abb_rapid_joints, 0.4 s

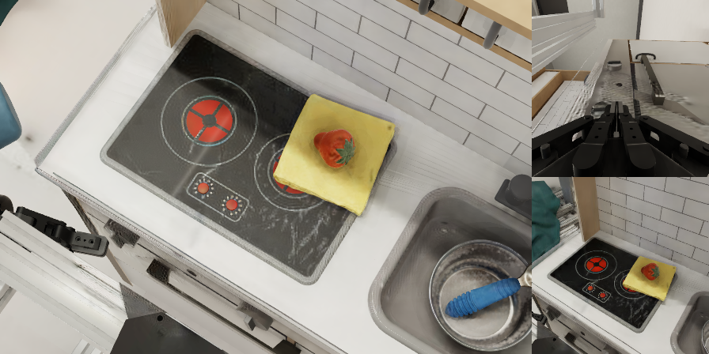R joints -123 -23 110 -84 -143 272, 193 181 -23, 35 -94 4, 0 -4 -100, 1. Camera 74 -132 962, 28 18 -94, 53 -85 0
MoveAbsJ [-122.9,-23.5,110.4,-83.5,-143.2,271.8], vmax, fine, tool0;
g_MoveTo 1.2;

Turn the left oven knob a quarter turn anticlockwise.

MoveAbsJ [-124.8,-19.5,108.7,-75.8,-144.4,278.2], vmax, fine, tool0;
g_MoveTo 0.0;
